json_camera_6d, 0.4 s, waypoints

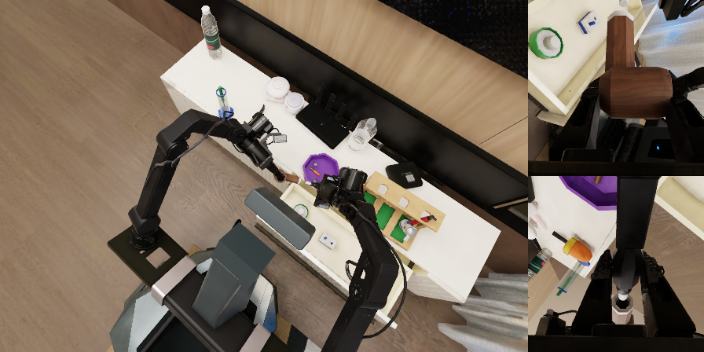R 191 36 900, -21 -25 94, -29 94 18, 20. L 54 2 880, 68 70 21, 7 23 -97, 50. Camera 1140, 0 -33 -94
{"right": {"position": [0.191, 0.036, 0.900], "rotation": [0.932, 0.237, 0.274, -0.292, 0.939, 0.182], "gripper": 0.020}, "left": {"position": [0.054, 0.002, 0.880], "rotation": [0.727, -0.678, -0.109, 0.066, 0.227, -0.972], "gripper": 0.050}}

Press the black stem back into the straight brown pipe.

{"right": {"position": [0.187, 0.036, 0.900], "rotation": [0.932, 0.234, 0.276, -0.291, 0.938, 0.188], "gripper": 0.000}, "left": {"position": [0.052, 0.006, 0.878], "rotation": [0.729, -0.676, -0.102, 0.061, 0.214, -0.975], "gripper": 0.008}}
